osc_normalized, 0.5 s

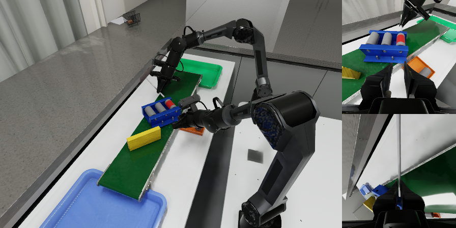R 449 -152 110, 27 39 -88, -59 -66 -47, 5. L 295 0 116, 61 -54 -58, -67 -75 -1, 22. Camera 152 588 683, 23 -70 -67, -95 -31 0

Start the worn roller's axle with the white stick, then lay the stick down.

[0.003, -0.005, -0.001, -0.005, -0.006, -0.008, 1.00, 0.003, -0.003, -0.009, 0.008, -0.004, 0.000, 0.57]
